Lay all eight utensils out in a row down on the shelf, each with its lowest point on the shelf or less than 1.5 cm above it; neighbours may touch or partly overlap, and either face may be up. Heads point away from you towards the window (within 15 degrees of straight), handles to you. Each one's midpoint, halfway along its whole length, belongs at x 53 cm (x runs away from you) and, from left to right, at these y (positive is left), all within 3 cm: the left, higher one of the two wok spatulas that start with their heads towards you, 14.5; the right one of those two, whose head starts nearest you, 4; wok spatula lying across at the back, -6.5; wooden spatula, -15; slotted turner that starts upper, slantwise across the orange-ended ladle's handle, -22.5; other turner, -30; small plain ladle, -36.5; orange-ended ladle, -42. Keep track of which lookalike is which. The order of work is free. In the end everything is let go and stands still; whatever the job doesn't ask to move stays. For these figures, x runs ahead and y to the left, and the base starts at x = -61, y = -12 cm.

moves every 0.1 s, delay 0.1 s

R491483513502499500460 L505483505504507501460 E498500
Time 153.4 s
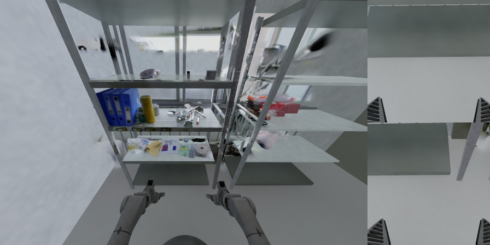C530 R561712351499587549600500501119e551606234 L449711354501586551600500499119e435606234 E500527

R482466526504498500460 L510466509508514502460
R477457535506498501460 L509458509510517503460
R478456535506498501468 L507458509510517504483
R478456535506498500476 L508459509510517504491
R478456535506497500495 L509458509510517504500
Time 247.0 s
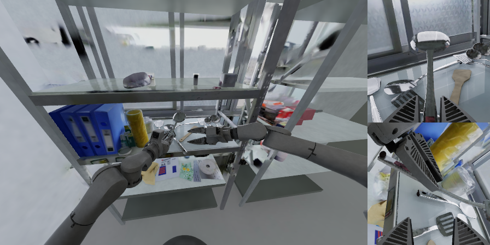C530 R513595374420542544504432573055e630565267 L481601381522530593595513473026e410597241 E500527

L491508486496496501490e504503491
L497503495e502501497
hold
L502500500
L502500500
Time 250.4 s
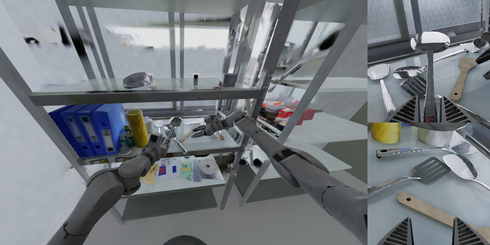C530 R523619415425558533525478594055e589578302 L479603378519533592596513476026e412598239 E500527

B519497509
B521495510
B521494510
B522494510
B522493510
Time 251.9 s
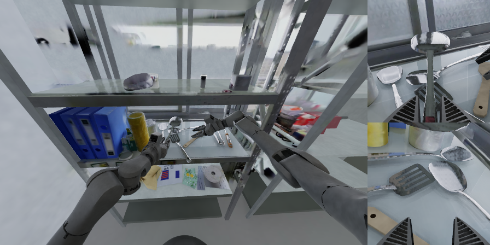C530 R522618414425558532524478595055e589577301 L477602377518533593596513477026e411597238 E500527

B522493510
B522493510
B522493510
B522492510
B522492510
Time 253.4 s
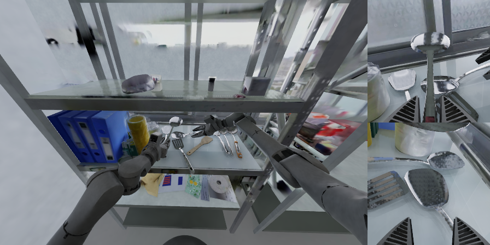C530 R517620418425558532523478595055e585580305 L473605381517533593597513477026e408599240 E500527

B521492510
B521492511
B521493510
B517494507
B512495504
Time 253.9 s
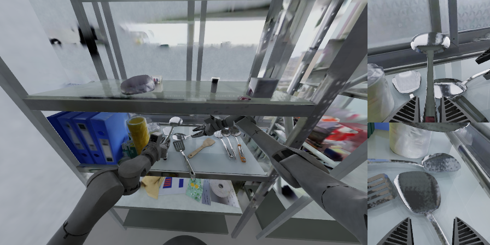C530 R518623418425558533524478594055e585583304 L474608382518533592596513476026e406603242 E500527

B508496502
B504497501
hold
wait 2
R498505502
R497510504
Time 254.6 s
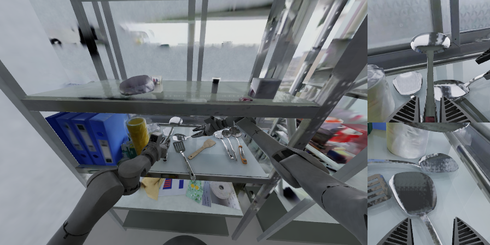C530 R518622416425558533525478595055e584580303 L474605379518533592596513476026e407600240 E500527

R495513505
R494514505
R494514505
R495511504e498495505
R495511504e498494505
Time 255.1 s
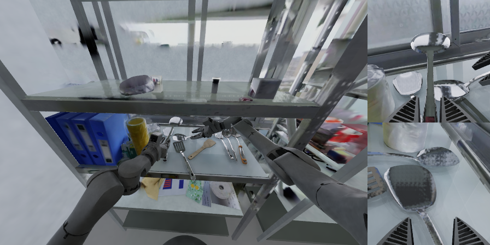C530 R515628417425558532524479595055e581580304 L474605379518533592596513476026e407600240 E500527

R499509506
R498507505
R497504502501499500483
R498503500501499500483
R500500500500500500500 B500500500
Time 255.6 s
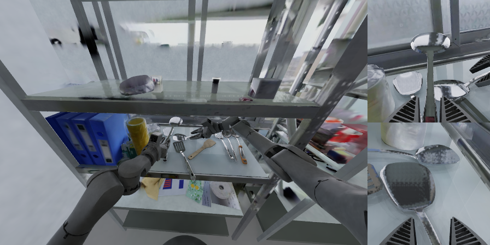C530 R516630419425557533524478594036e580579306 L474605379518533592596513476026e407600240 E500527

R500500500500500500511
R501500500500500500510
R501501500500500500506
hold
hold
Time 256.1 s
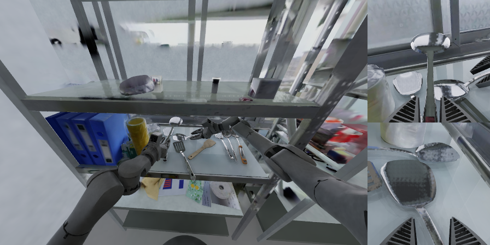C530 R516630419425558533525478594046e580579306 L474605379518533592596513476026e407600240 E500527

hold
R499500500500500500490
R499500500500500500490
R500500500500500500494
hold
hold
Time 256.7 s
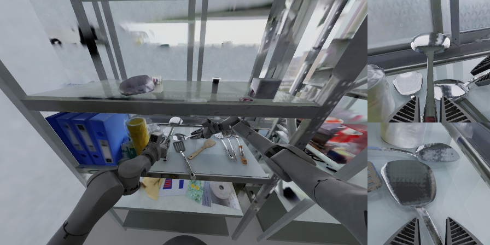C530 R516630419425558533524478594035e580579306 L474605379518533592596513476026e407600240 E500527

hold
R500500500500500500494
R500500500500500500494
hold
hold
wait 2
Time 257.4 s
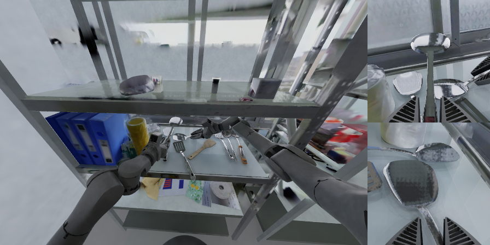C530 R516630419425558533524478594029e580579306 L474605379518533592596513476026e407600240 E500527

R500500500500500500471
R500500500500500500471
R500501500500500500476
R500501500500500500476
R500500500500500500476
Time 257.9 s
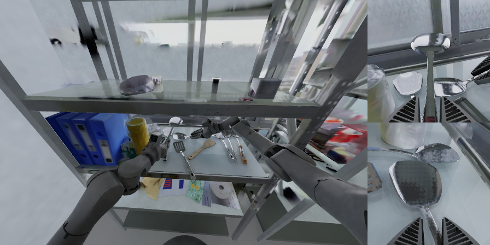C530 R516630420425557533524478594025e580578306 L474605379518533592596513476026e407600240 E500527

R487483500
R475466500500499500490
R481474501
R494488502
R499497501
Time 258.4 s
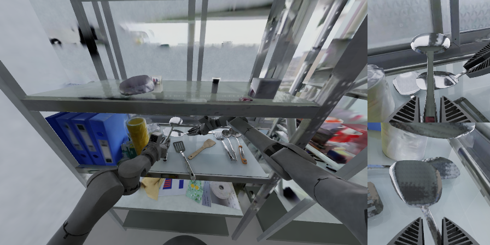C530 R509622420425558532523478595024e581580304 L474605379518533592596513476026e407600240 E500527

R500498500
R499498500
hold
R502498499500508501490
R504498498500516502490
R507505493499519502490
R506509490499519502490
R505508491499519502490
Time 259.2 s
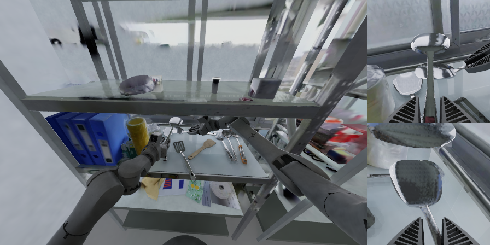C530 R511619420433554551547478586024e585587296 L474605379518533592596513476026e407600240 E500527

R505508490498518502490
R503506491499518502490
R502504492499518502490
R501505491499519503490
R502503493499519503490
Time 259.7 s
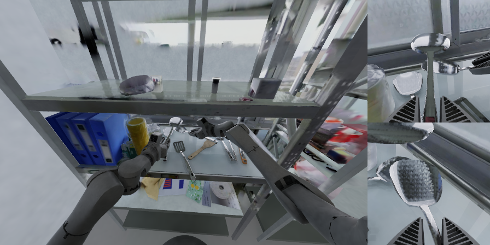C530 R514619418452553570573480565024e579598284 L474605379518533592596513476026e407600240 E500527

R501504492499518503490
R502502493500519503490
R502501493500519503490
R500501492499519503490
R501500494499519503490
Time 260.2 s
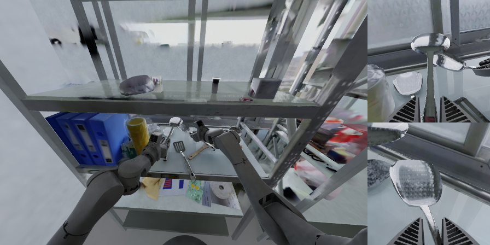C530 R517620416476551582591483537024e558605275 L474605379518533592596513476026e407600240 E500527

R501500494499518504490
R500501493500518504490
R502502493500519503490
R500501493499519503490
R498499494500519504490
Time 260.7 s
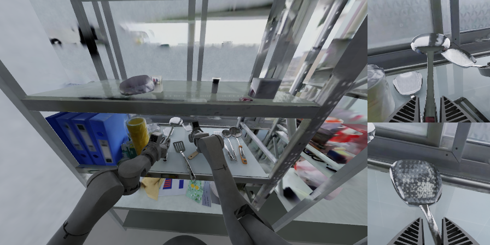C530 R521620413503551586599486504024e535602268 L474605379518533592596513476026e407600240 E500527

R498498495500519504490
R499500494500518503490e470481496
R499506496500513503490e488491500
R501510499501508501490
R501511500501506500490
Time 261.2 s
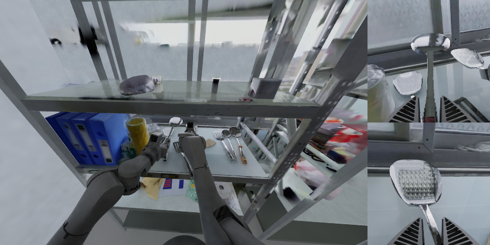C530 R521622411523552582597491479024e521596264 L474605379518533592596513476026e407600240 E500527

R500513499500505501490
R501511498500504501490e503502501
R503510499e507505501
R503509500
R501504501501500499517
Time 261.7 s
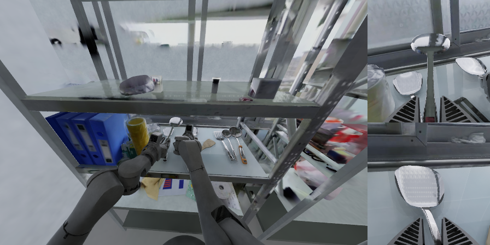C530 R521627411527552581596492474023e521596264 L474605379518533592596513476026e407600240 E500527

R500501500500500499517
R500501499500500500516
hold
hold
hold
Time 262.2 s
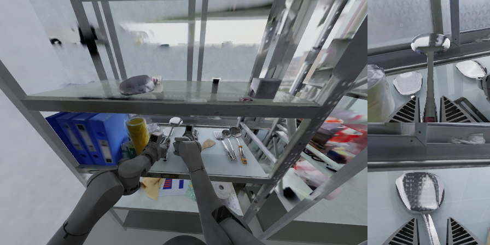C530 R521628411527552581596491474038e522596264 L474605379518533592596513476026e407600240 E500527

hold
R503479496500495500500
R507458492500490500500
R507469493500493499500
R504489497
hold
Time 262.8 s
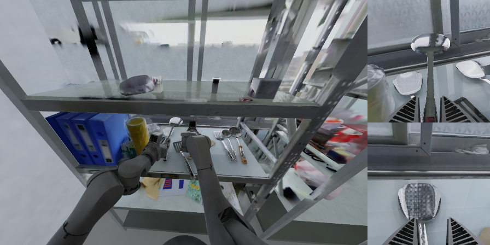C530 R523618409520552583598491482038e525598264 L474605379518533592596513476026e407600240 E500527

hold
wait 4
R501500500e503502499
R505502498501499501500e510508496
R510505494502498502500e521515492
R512508489503496503500e532521486
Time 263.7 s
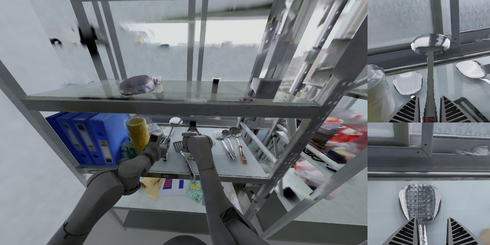C530 R523618408517551584599493484038e530601263 L474605379518533592596513476026e407600240 E500527

R513507484504494503500e542525481
R508505477504491503500e550525477
R501504470503488502500e556522474
R492502461502486502500e560517472
R484502453501484502500e562512470
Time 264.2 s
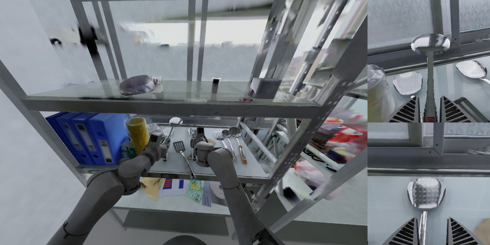C530 R521618394494547588600502506038e554610253 L474605379518533592596513476026e407600240 E500527

R478503446500483501500e562506470
R473504441499483501500e558500471
R472505440497483501500e551495474
R475507444496485500500e543493479
R482506455497489500500e533493484
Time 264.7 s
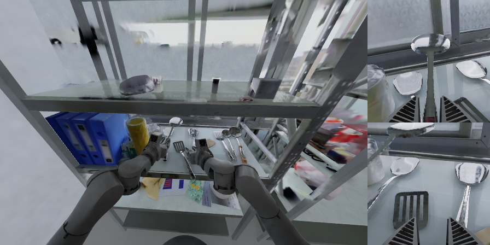C530 R507620366468549581594505534038e577611243 L474605379518533592596513476026e407600240 E500527

R491504471498494500500e521495489
R496503487e509497494
R500501497
hold
hold
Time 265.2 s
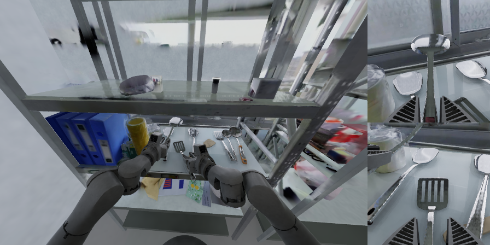C530 R505620361465550579592505538038e583610240 L474605379518533592596513476026e407600240 E500527

hold
R499506499
R497512498500502500500
R496516498
R497515498500502499500
R497514499e491501486
R498515501e492501487
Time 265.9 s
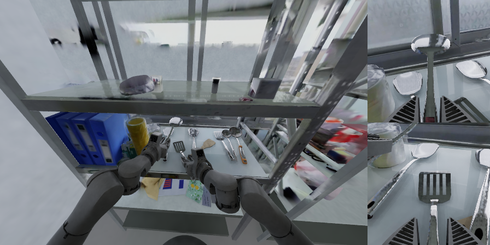C530 R503626360467550580593504536038e583610237 L474605379518533593596513476026e407600240 E500527

R497517501
R498512501
R500505501500501500461
R500502500500500500461
R501501500500500500480
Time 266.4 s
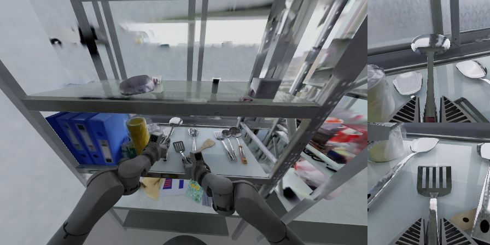C530 R502630361467550580593504536020e582610234 L474605379518533593596513476026e407600240 E500527

R501501500500500500481
R501501500500500500481
hold
R506477500
R511454500
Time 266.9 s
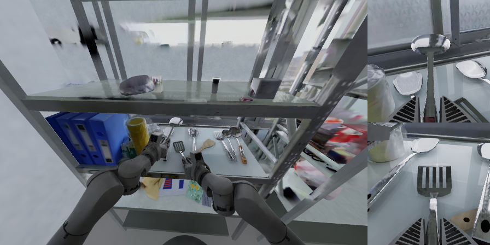C530 R503629360467551579593505536020e580610235 L474605379518533593596513476026e407600240 E500527

R507461501
R500483502e488503503
R499496501e494501499
R500497501
hold
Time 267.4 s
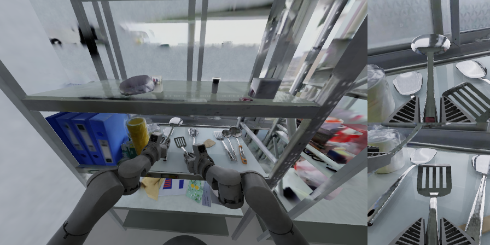C530 R505619360467551580593504536020e575612238 L474605379518533593596513476026e407600240 E500527

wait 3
R505499504501501500490e500500499
R517498515502503501490e501500498
R532496527503506502490e503499497
R549494537505508502490e504499496
R562491541506509501490e505499494
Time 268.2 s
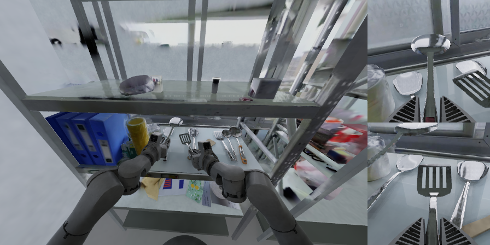C530 R518617371473546585596504529020e577611237 L474605379518533593596513476026e407600240 E500527

R573491539507509500490e506498493
R580490534508508498490e507498491
R581491526507507497490e507497490
R576492518505506495490e507497492
R566493511504505495490e506497493
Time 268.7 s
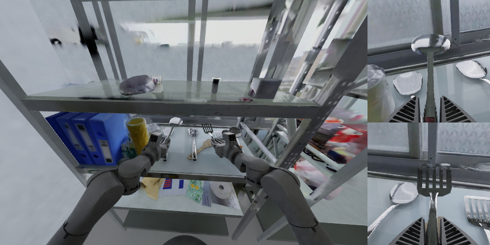C530 R562610388489535593599494514020e580610233 L474605379518533593596513476026e407600239 E500527

R551495505503503495490e505498493
R530498501502501497490e503498494
R510500500e501499496
hold
hold
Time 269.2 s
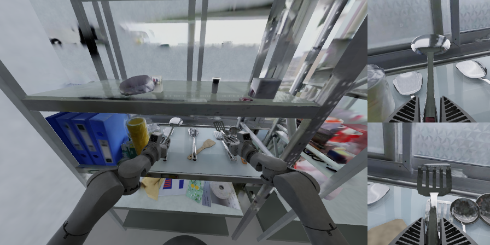C530 R573610389492533594599490512020e582610232 L474605379518533593596513476026e407600240 E500527

hold
hold
hold
L503503503499499500490
L507507506497498499490
L508509508496497499490
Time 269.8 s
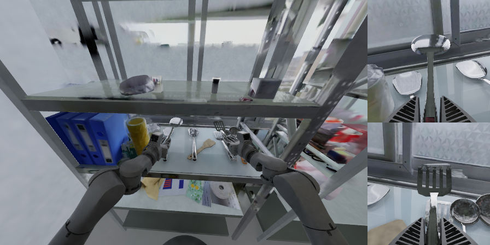C530 R573610389492533594599490512020e582610232 L475607380516535592597512478026e410602242 E500527

L509509509496497498490
L510509508496498498490
L510509508496498498490
L510509508496497499490
L508508507496497499490e511503517
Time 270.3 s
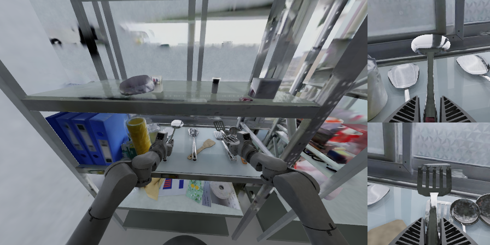C530 R573610389492533594599490512020e581610232 L479612384513541590598509482026e418605249 E500527

L508507507496498498490e509501517
L507507508497498499490
L510509508496498499490
L511510508496497499490
L511509508496497498490
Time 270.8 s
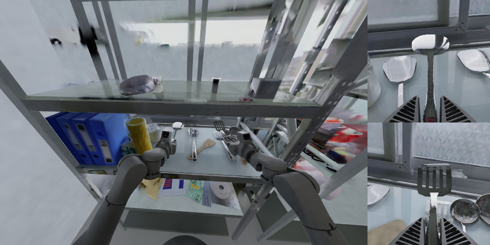C530 R573610389492533594599490512020e581610232 L483616388510547588599505487026e426607257 E500527

L510509507496497498490
L509509508496497499490
L509508507496498499490e514500512
L506509506497499499490
L507511504498499499490
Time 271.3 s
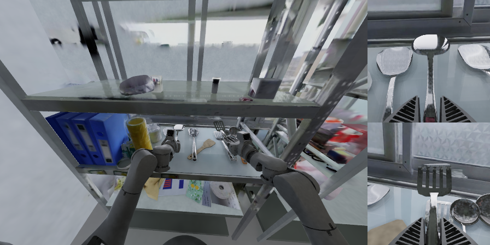C530 R573610389492533594599490512020e581610232 L486621392507551585600502490026e434609262 E500527

L507513504498499499490
L506512505498498499490
L505512506498498500490e513501503
L506512505498498499490
L507512504497498499490
